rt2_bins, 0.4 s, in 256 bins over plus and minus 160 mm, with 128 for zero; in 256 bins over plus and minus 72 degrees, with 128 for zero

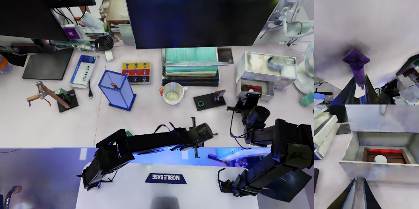R 398 -361 19, 90 -5 -43, -5 -100 0, 14. L 211 -149 17, 32 -40 -86, 95 10 31, 15. Camera 7 5 866, 38 5 -92, 5 -100 -4

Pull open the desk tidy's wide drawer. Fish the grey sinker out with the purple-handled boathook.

0 128 128 128 128 128 128 255 128 128 128 128 128 128 255
